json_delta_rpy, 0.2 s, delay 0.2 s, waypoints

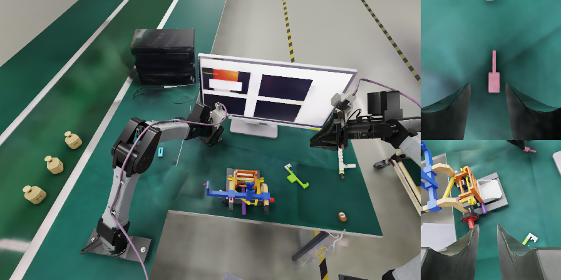R 355 -162 280, 8 92 -38, 96 -17 -23, 21. L 496 180 32, 54 -45 -71, -65 -76 -1, 41. Camera -141 80 869, 60 11 -79, 18 -98 0

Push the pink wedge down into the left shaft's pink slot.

{"right": {"position": {"x": -0.4, "y": 0.2, "z": 0.5}, "rotation": {"roll": 0.2, "pitch": -0.3, "yaw": -0.3}, "grip": 0.24}, "left": {"position": {"x": 0.0, "y": -9.5, "z": -10.1}, "rotation": {"roll": 0.0, "pitch": 0.1, "yaw": -0.7}, "grip": 0.47}}
